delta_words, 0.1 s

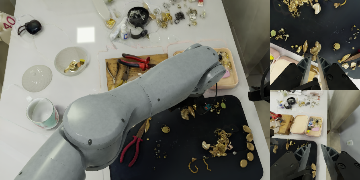R 361 696 338, -12 83 55, 98 1 20, 28. L 151 786 316, 0 100 0, -82 0 -57, 16. Camera 830, 0 90 43, 100 0 0

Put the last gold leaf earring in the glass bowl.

R right 0 close 1 L left 2 up 1 away 1 tipaway 0 close 5
